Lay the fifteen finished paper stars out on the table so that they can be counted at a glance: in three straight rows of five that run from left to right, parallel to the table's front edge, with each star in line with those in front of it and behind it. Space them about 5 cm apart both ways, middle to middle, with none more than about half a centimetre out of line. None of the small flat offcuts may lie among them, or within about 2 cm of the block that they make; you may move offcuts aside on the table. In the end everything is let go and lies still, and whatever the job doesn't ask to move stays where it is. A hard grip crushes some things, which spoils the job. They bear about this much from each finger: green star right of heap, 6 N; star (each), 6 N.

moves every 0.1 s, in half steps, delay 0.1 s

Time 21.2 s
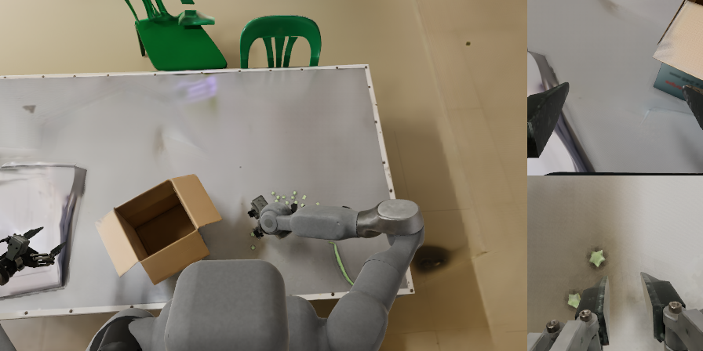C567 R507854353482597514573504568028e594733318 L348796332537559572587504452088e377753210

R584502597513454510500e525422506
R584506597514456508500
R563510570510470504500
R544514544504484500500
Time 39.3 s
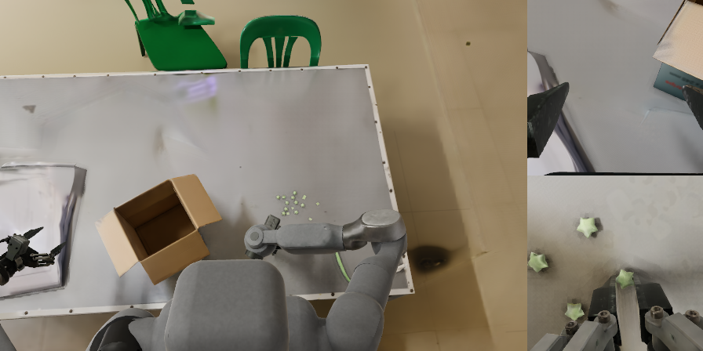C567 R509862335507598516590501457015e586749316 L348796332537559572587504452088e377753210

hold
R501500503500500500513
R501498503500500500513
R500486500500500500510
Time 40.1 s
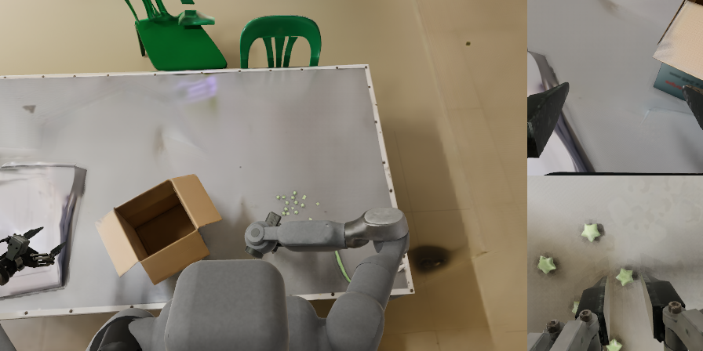C567 R509858338506599515589501454028e587747317 L348796332537559572587504452088e377753210

R533478629496542502500e500492504
R540484652498548503500
R533492648497550505500
R530498637497546505500e462530505
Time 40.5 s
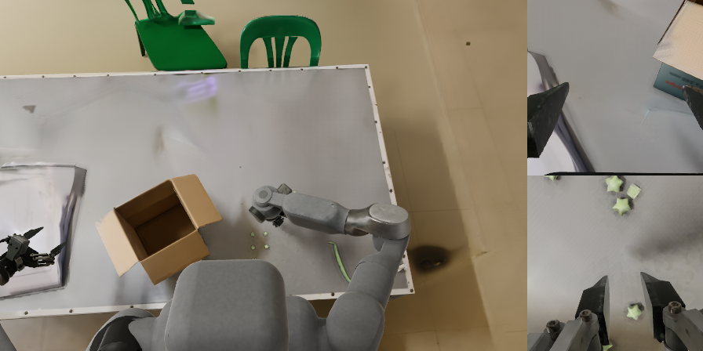C567 R516854361507599509572501430028e586746318 L348796332537559572587504452088e377753210

R530502627498542503500e453538504
R519512580497530505500
R512514550498518503500
R503510521499508502500
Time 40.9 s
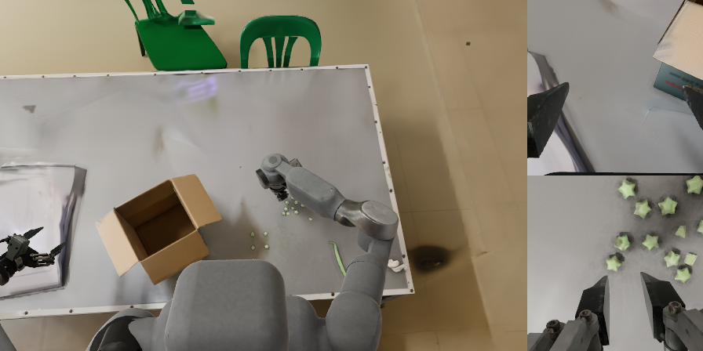C567 R521855382507600506553501415028e579750319 L348796332537559572587504452088e377753210

R499504506e490512496
R496500500e494512494
R493500496
R497500498
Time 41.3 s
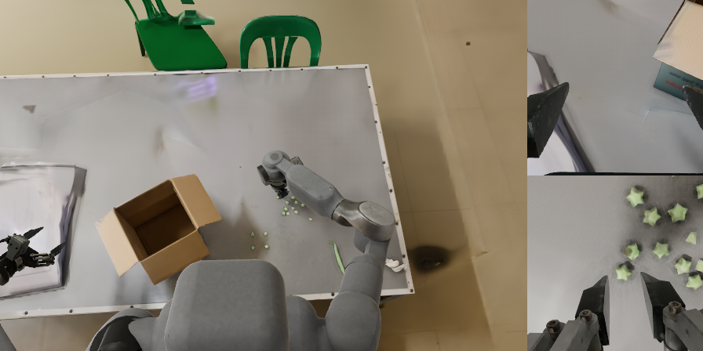C567 R522856384507600506551502414028e577752319 L348796332537559572587504452088e377753210

hold
hold
R498514499
R498526499
R501530498498500499495
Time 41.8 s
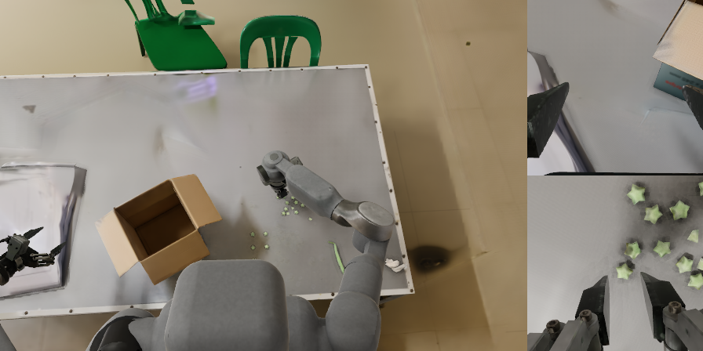C567 R521858384506600505551502414028e576753319 L348796332537559572587504452088e377753210

R501524498498500499495
R500516500500500500495e490522489
R501512498501500498495e494520487
R498510496499500502495
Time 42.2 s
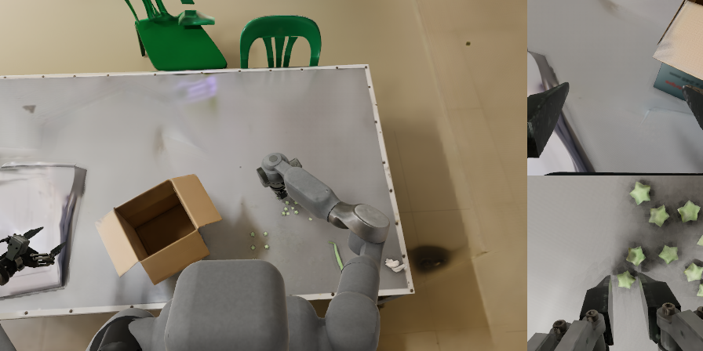C567 R521861384507600505551501414023e574755318 L348796332537559572587504452088e377753210

R498504499500500500495
R501502503500502500495
R499502502500500500495
hold
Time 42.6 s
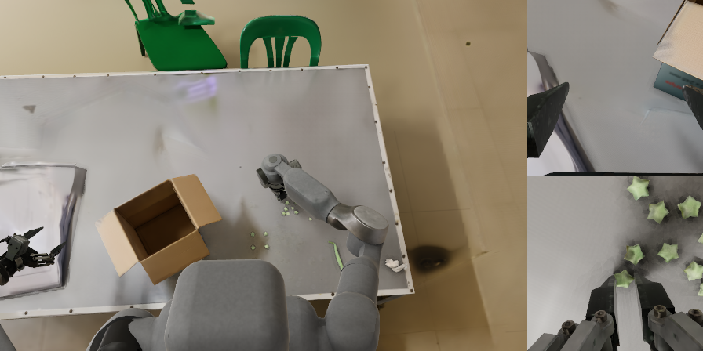C567 R521862384507600505551500414016e574756318 L348796332537559572587504452088e377753210

hold
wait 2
R500486500
R500474500
R497470482502496501500
